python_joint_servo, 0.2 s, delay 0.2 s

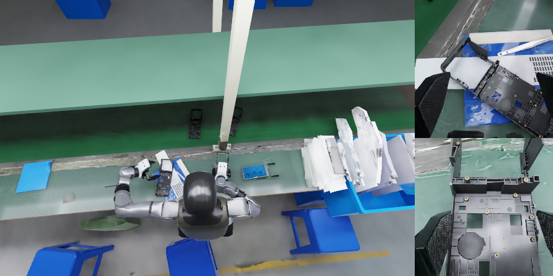R joints -12 -29 38 -33 67 29 -77, 254 -104 45, 74 -12 -67, -15 -99 1, 75. L joints -11 97 -34 17 -66 -19 -67, 239 255 129, 34 -71 -61, -90 -44 2, 81. Camera -107 -19 1131, 47 -1 -88, -3 -100 -1
right.servo_j([-0.214, -0.511, 0.661, -0.578, 1.170, 0.512, -1.344])
right.gripper.move(0.075)
left.servo_j([-0.196, 1.690, -0.594, 0.296, -1.149, -0.338, -1.165])
left.gripper.move(0.081)

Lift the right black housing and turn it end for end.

right.servo_j([-0.210, -0.493, 0.622, -0.607, 1.182, 0.565, -1.366])
right.gripper.move(0.059)
left.gripper.move(0.082)
